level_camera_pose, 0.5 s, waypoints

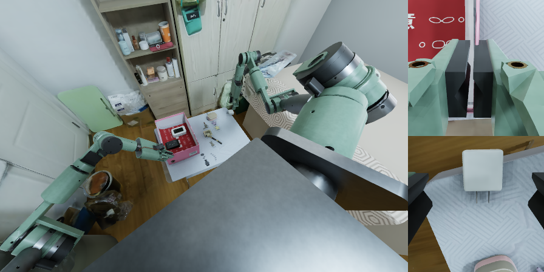R 203 708 759, 0 100 0, 15 0 -99, 60. L -188 684 345, 53 82 22, 39 0 -92, 3. Base. Head -38 55. Camera 787, 0 82 57, 100 0 0
R551677440500600500515500401060 L453671336553582522539500408003 B500500500 E500500

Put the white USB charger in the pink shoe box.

R551680440500600500516500401054 L453671336553582522539500408000
